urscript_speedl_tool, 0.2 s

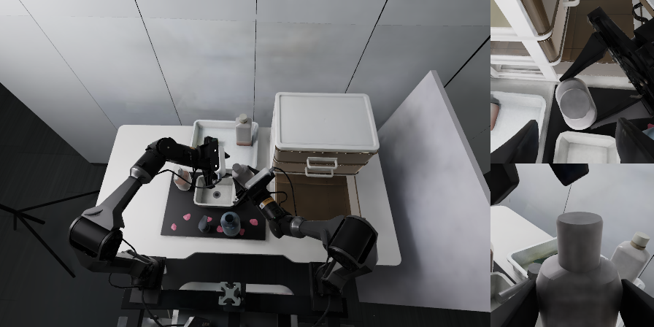R -20 835 386, -53 19 82, 78 -27 57, 60. L -67 767 384, 71 69 12, 9 9 -99, 58. Camera 1047, -1 89 46, 100 1 0

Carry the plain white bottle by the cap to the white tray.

speedl(in_tool([0.000, 0.000, 0.000, 0.00, 0.00, 0.00]), a=5) # right
rq_move(205) # right
speedl(in_tool([-0.006, -0.005, 0.036, 0.00, 0.00, -0.03]), a=5) # left
rq_move(107) # left
